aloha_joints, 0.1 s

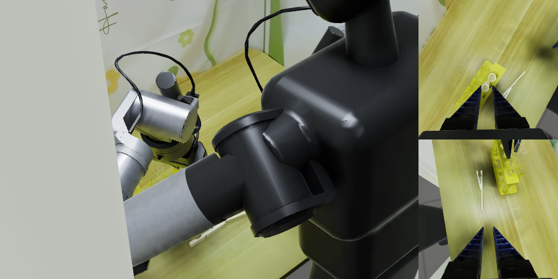R joints -11 -40 28 -141 -45 88 -111, 231 -75 115, 15 48 -87, 98 -21 5, 23. L joints -36 55 -40 -124 56 73 85, 337 99 123, 23 -39 -89, -85 -52 1, 27. Camera -439 667 1198, 54 -44 -72, -63 -77 0
[-0.630, 0.955, -0.691, -2.160, 0.983, 1.282, 1.487, 0.26, -0.194, -0.697, 0.496, -2.467, -0.784, 1.542, -1.939, 0.23]

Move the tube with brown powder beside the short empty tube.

[-0.612, 1.031, -0.630, -2.233, 1.052, 1.284, 1.484, 0.27, -0.194, -0.697, 0.496, -2.469, -0.785, 1.542, -1.939, 0.23]
